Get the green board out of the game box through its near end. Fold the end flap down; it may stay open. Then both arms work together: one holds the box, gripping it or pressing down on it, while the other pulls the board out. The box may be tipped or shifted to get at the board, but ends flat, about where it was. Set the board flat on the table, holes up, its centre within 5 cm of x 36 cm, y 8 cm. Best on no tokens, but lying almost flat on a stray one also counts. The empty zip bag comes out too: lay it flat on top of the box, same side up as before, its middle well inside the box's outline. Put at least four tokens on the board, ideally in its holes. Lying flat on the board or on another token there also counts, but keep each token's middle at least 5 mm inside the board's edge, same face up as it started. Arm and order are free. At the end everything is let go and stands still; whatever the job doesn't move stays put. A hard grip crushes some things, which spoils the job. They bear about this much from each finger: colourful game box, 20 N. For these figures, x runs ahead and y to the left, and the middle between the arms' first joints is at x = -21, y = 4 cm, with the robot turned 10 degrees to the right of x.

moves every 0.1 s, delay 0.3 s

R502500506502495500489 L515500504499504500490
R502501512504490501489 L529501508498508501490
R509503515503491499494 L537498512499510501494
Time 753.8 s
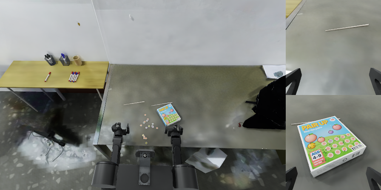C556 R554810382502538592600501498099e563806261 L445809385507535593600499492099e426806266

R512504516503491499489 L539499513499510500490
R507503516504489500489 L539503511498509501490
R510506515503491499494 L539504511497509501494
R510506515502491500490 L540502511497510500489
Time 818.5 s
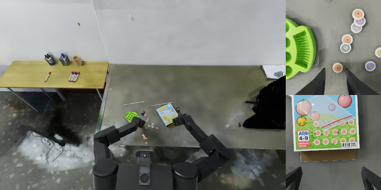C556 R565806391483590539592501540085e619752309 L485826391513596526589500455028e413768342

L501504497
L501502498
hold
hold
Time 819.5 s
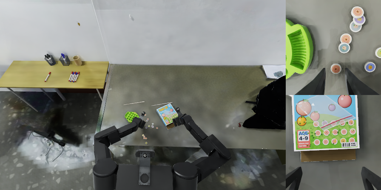C556 R565806391483590539592501540085e619752309 L485828390513596525589500455028e413768342

L500506500
L499507498
L499507496
L499504497
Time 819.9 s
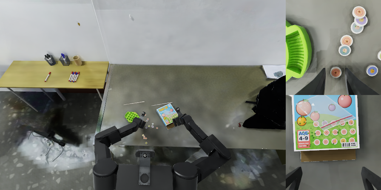C556 R565806391483590539592501540085e619752309 L486830391513596525589500455028e414769342

L499503498
L499503498500501501480
L499503498500501501480
L500503497500501500489
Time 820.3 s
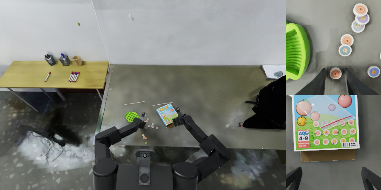C556 R565806391483590539592501540085e619752309 L485831390513596525590500455028e414769342

L500503496500501500494
L500503496500501500494
L500503496500501500494
L500503496
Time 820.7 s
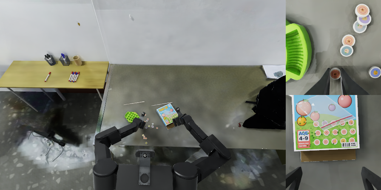C556 R565806391483590539592501540085e619752309 L485831390512596525590500456015e414769342

L500503496
L500503496
L500503496
L500503497
L500503496
L500503496
L500503496
L500503496
L500503496
L500503496
L500503497
L500503496
L500482496
L500461496
L497445506500502500490
L489438520501501501490
L477458528498499502490
L471478529495499503490
L465490531493497505490e493468513
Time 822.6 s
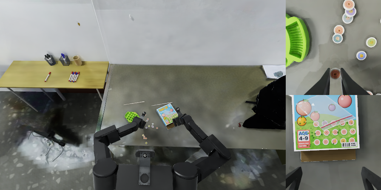C556 R565806391483590539592501540085e619752309 L485821387511598519589499453015e413765344

L461494534492496506490e496465515
L459492536494497509490
L464497529493496507490
L478499518496497504490
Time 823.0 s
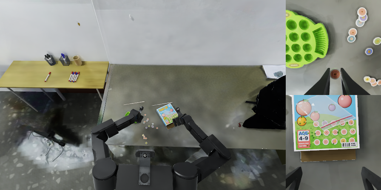C556 R565806391483590539592501540085e619752309 L478814395508599507588497452015e411755349

L489503512e504484507
L498506508e505486507
L494506510503501503490
L494504509
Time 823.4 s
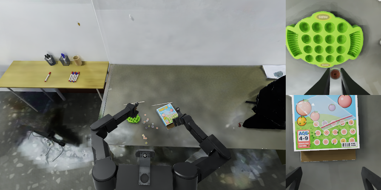C556 R565806391483590539592501540085e619752309 L467816403501600499589499455015e411748352

L497503506
L499503505
L500504503e504492504
L500506501e504492505
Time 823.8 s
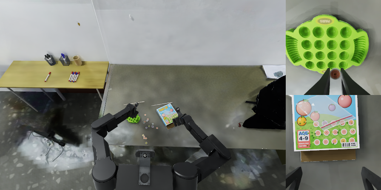C556 R565806391483590539592501540085e619752309 L466819404500600500589500454015e413746354

L496503504
L498496509
L499494508
L500493507
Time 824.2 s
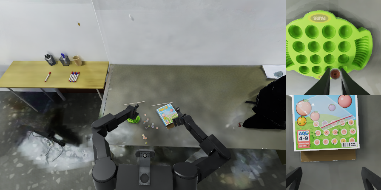C556 R565806391483590539592501540085e619752309 L466824403500600498589500454015e414746354

L500493506
L500493506
L500494505
L500496504
L500498502
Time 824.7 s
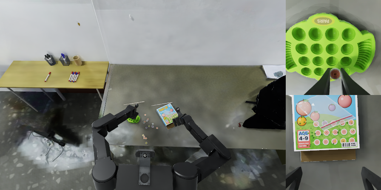C556 R565806391483590539592501540085e619752309 L466824404499600499589500454015e414746354

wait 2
L500502502
L500504502
L499506502
L499508501
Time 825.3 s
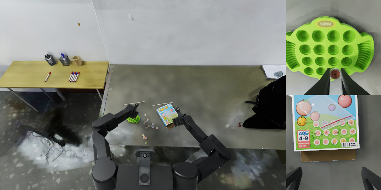C556 R565806391483590539592501540085e619752309 L466823405499600500589501454015e414745355

L498509500
L499510499
L499509498
L499508496e502499501
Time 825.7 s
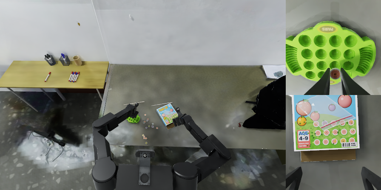C556 R565806391483590539592501540085e619752309 L466823406500600501589501454015e415745355

L499507495e501499501
L499505495
hold
hold
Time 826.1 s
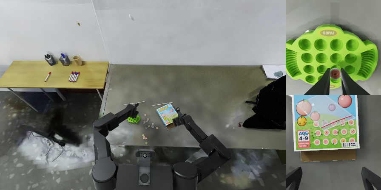C556 R565806391483590539592501540085e619752309 L466825407500600501589501454015e416745355

L500503500
L500505500
L500505500
L501505500
L501504499
L501504498
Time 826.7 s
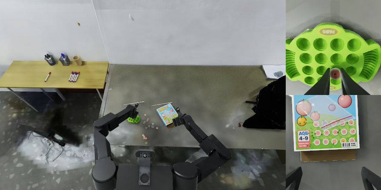C556 R565806391483590539592501540085e619752309 L466826407499600501589501454015e417745355

L500504497499499500514
L500504497499499500512
L501503497499500499510
L501503497
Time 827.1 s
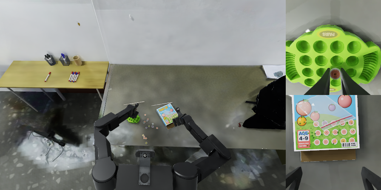C556 R565806391483590539592501540085e619752309 L466827407499600501589501454015e418745356

L500502498
L500502498
L503482499
L505461501
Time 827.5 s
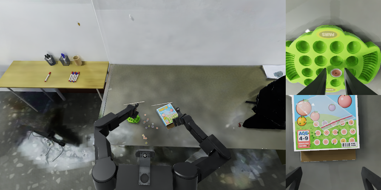C556 R565806391483590539592501540085e619752309 L466827407500600501589501454025e418745356

L523462509506502497500
L532471518512502495500
L534487511509502495500
L541495507508503495500
